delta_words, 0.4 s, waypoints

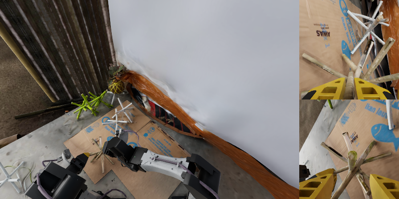R -181 733 296, -62 61 49, 74 67 10, 41. L -315 801 272, 41 32 86, 44 -89 13, 9. Camera 887, 2 77 64, 100 -3 0

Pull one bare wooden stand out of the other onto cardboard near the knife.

R left 33 down 30 away 21 ccw 12 tipleft 2 close 1 L close 9
